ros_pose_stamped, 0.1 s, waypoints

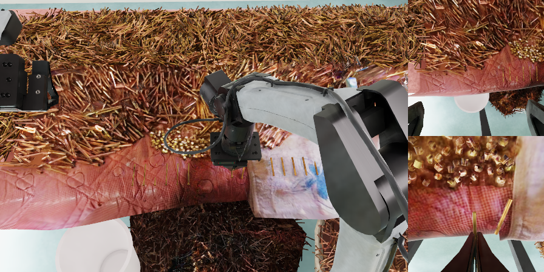R 298 -63 39, 0 1 -100, 0 -100 -1, 3. L 274 277 313, 44 -1 -90, -1 -100 0, 98. Camera -30 6 671, 54 -1 -84, -2 -100 0
right_pose: {position: {x: 0.2975, y: -0.0630, z: 0.0387}, orientation: {x: -1.000, y: 0.002, z: 0.002, w: 0.005}}
right_gripper: {position: 0.0030}
left_pose: {position: {x: 0.2739, y: 0.2765, z: 0.3133}, orientation: {x: 0.974, y: -0.004, z: 0.227, w: 0.003}}
left_gripper: {position: 0.0982}

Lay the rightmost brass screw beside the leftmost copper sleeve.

right_pose: {position: {x: 0.2927, y: -0.0675, z: 0.0154}, orientation: {x: -1.000, y: -0.004, z: 0.007, w: -0.001}}
right_gripper: {position: 0.0009}
left_pose: {position: {x: 0.2739, y: 0.2765, z: 0.3134}, orientation: {x: 0.974, y: -0.004, z: 0.227, w: 0.003}}
